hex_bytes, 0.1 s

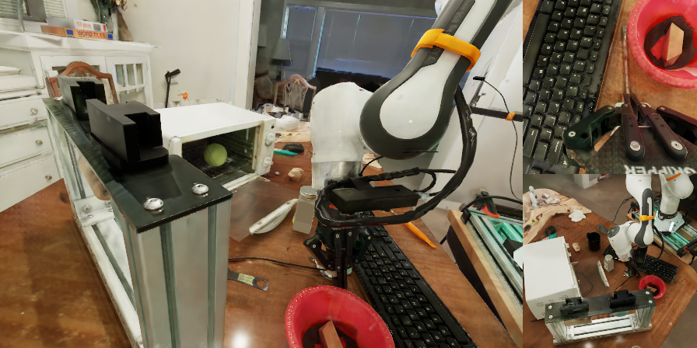R 182 362 322, 14 90 -42, -96 1 -29, 3. Camera 384, 5 45 89, 99 -11 0

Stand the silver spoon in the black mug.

84F7EA7DA8078857E9FFF
